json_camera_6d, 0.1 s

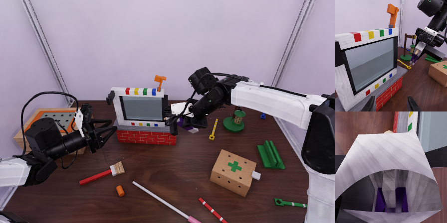R 63 43 713, -45 46 76, -6 -87 49, 22. L -190 48 637, 80 -37 47, 60 50 -62, 38. Camera 663, -1 -77 -64
{"right": {"position": [0.063, 0.043, 0.713], "rotation": [-0.889, -0.176, -0.422, -0.059, -0.871, 0.488], "gripper": 0.022}, "left": {"position": [-0.190, 0.048, 0.637], "rotation": [0.005, -0.779, -0.627, 0.598, 0.505, -0.622], "gripper": 0.038}}

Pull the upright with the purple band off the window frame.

{"right": {"position": [0.078, 0.071, 0.721], "rotation": [-0.949, 0.037, -0.312, -0.174, -0.889, 0.423], "gripper": 0.012}, "left": {"position": [-0.190, 0.048, 0.637], "rotation": [0.005, -0.779, -0.627, 0.598, 0.505, -0.622], "gripper": 0.039}}
